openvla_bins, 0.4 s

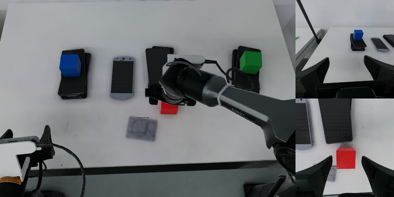R 66 2 726, 1 19 98, 100 3 -2, 78. L -299 88 636, -9 -67 73, 99 -10 2, 94. Camera 728, 1 -40 -92

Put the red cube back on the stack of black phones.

129 131 136 128 128 128 210 128 128 128 128 128 128 255
